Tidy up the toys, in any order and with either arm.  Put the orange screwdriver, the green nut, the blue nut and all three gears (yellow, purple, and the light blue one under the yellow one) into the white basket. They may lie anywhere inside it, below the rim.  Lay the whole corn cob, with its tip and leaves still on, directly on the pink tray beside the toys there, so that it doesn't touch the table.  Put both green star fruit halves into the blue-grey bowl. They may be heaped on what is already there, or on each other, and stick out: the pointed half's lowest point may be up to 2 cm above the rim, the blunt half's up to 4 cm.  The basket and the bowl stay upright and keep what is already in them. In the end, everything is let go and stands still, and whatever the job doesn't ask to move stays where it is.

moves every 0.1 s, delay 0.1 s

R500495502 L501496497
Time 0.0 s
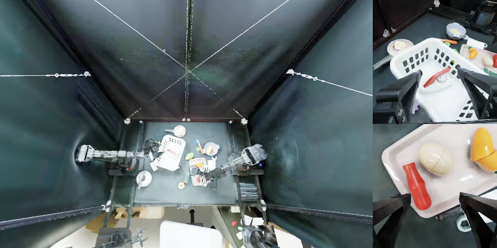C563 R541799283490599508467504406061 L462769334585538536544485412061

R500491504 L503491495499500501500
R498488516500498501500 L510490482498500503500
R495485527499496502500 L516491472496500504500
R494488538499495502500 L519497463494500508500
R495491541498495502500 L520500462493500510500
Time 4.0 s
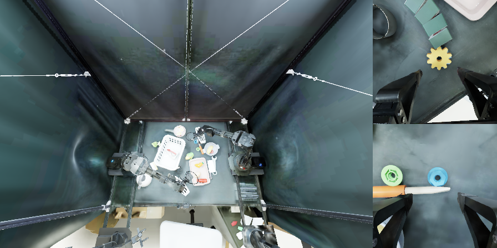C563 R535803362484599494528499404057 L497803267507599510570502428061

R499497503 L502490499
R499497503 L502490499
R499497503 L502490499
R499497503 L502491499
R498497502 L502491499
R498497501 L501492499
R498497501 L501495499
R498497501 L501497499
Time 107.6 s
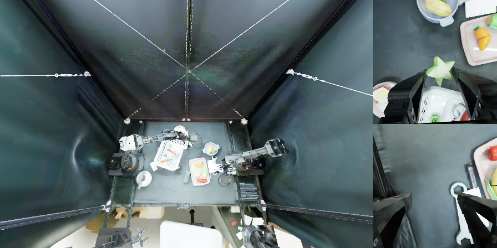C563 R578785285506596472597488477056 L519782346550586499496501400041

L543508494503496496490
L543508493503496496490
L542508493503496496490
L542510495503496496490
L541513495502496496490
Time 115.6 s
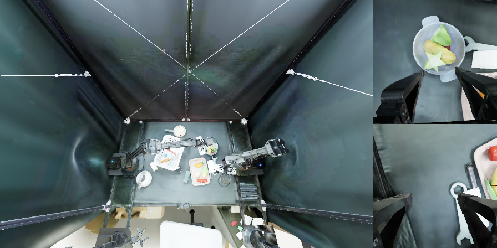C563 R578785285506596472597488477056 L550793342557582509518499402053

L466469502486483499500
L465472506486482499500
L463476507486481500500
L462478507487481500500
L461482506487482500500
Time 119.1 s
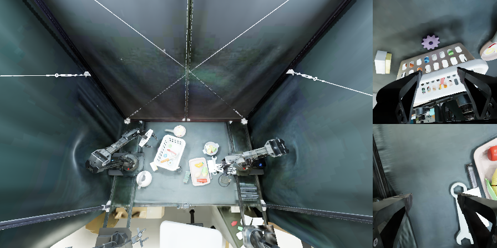C563 R578785285506596472597488477056 L441786348540591493552483584061

L504541492490488505500
L505533491492492504500
L504529491493494504500
L502526492494496503500
L501523492494497503500
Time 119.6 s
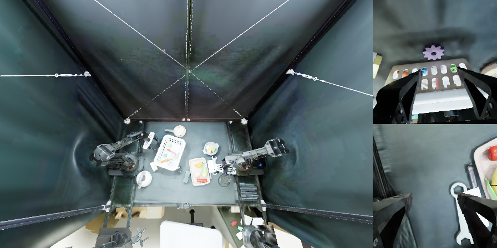C563 R578785285506596472597488477056 L444800347539592492535494594061

L500521492495497503500
L499517492495498503500
L499516491496499503500
L498516491496499502500
L499517492496499502500
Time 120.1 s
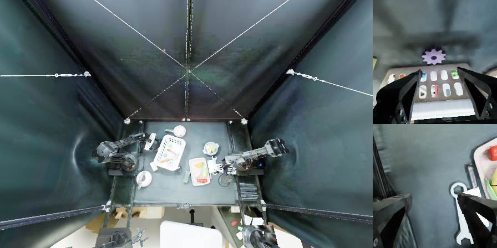C563 R578785285506596472597488477056 L446804346538592492532495595061

L498514493496500502500
L497513492496501503500
L497513491496501503500
L496512492496501503500
L496510492496500502500
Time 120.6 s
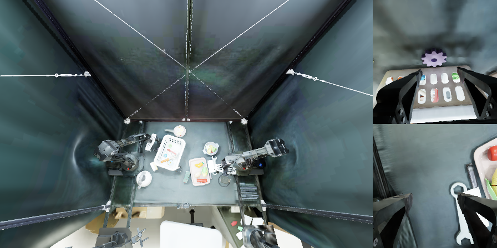C563 R578785285506596472597488477056 L447806346538592491531496595061

L495509493497500502500
L495509493497500502500
L495509493497501503500
L495508493496501502500
L495508492496501502500
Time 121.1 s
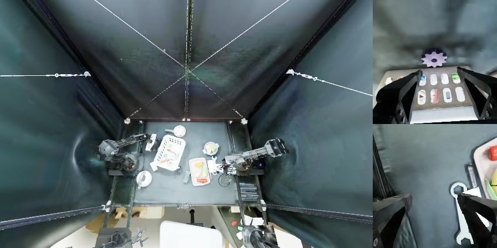C563 R578785285506596472597488477056 L447807346539592492531496595061

L495508493496500502500
L495508494497500503500
L495508494497500503500
L495509493496500503500
L495508493496500502500
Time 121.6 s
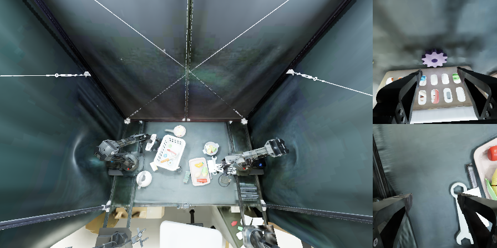C563 R578785285506596472597488477056 L447807346538592492532496595061

L495508493496500502500
L495508494497500502500
L495508494497500502500
L495508493496500502500
L495508493496501503500
L495508494496500503500
L495508494497500502500
L496508495497500502500
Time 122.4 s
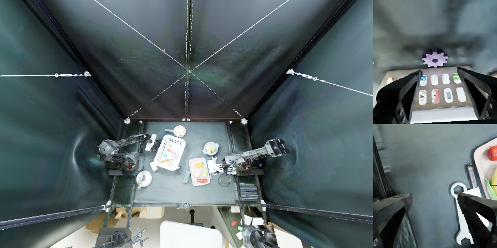C563 R578785285506596472597488477056 L447807346538592491532496595061

L495508494497500502500
L495508494496500502500
L495508493496500503500
L495508494497500503500
L495508494497500502500
L496508494496500502500
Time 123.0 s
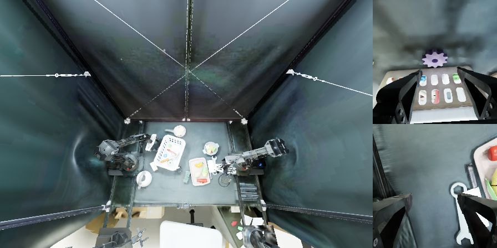C563 R578785285506596472597488477056 L447807346538592491532496595061

L495508493496500502500
L495508494497500502500
L495508494497500502500
L493512491496500503500
L492516489495501504500
L494520489495501504500
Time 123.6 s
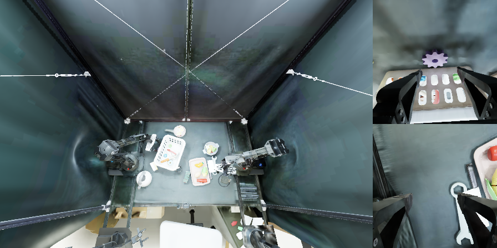C563 R578785285506596472597488477056 L447807346538592491531496595061

L496521489495501504500
L497521489495501504500
L496518490495500503500
L496516491495500503500
L496516492496500503500
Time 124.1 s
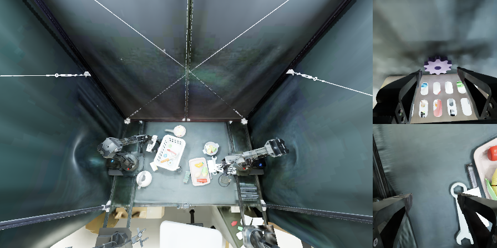C563 R578785285506596472597488477056 L447812345537592489532499595061

L497516491496501503500
L497514491497501502500
L497514491497501502500
L496512491496500503500
L495511491496500503500
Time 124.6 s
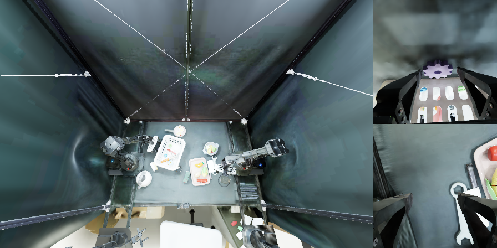C563 R578785285506596472597488477056 L448815344536592489532499595061

L495509492496500502500
L494508492497500502500
L494508492497500503500
L494508493497500503500
L494508492496501503500
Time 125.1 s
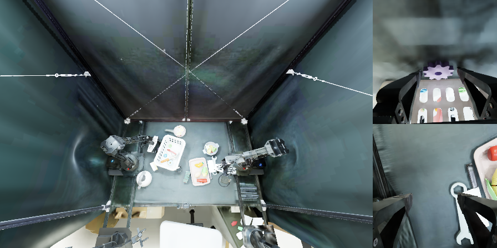C563 R578785285506596472597488477056 L448816344536592488532499595061

L494508492496500502500
L494508492497500502500
L494507493497500502500
L493508493497500503500
L493508492496500503500
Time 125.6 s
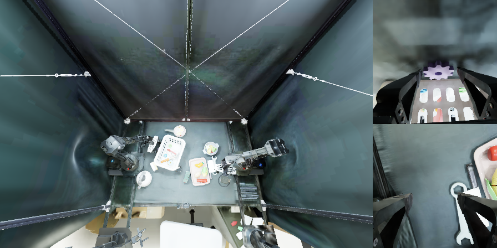C563 R578785285506596472597488477056 L448816344536592489532499595061

L494507492496500503500
L494507492496500502500
L494507493497500502500
L494507493497500502500
L494508493497500503500
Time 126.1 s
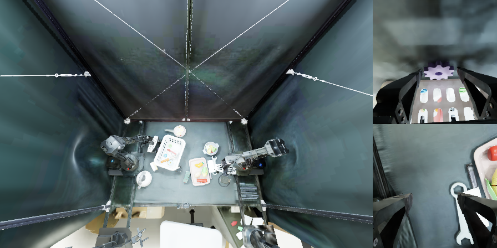C563 R578785285506596472597488477056 L448816344536592488532499595061

L494508493497500503500
L494507492496501502500
L494507492496500502500
L494507493496500502500
L494508493497500503500
